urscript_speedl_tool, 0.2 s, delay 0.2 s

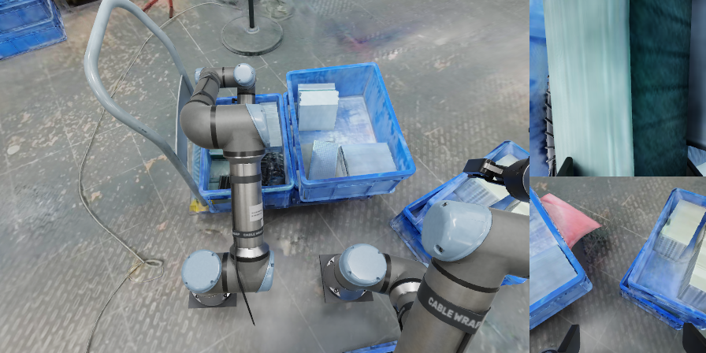R 467 534 279, 24 87 44, 88 0 -48, 88. L -92 1000 685, -2 57 -82, 2 82 57, 87. Camera 1261, -1 88 48, 100 1 0

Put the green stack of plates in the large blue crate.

speedl(in_tool([0.000, 0.000, 0.000, 0.00, 0.00, 0.00]), a=5) # right
rq_move(0) # right
speedl(in_tool([0.003, -0.053, -0.040, -0.02, -0.02, 0.01]), a=5) # left
rq_move(52) # left
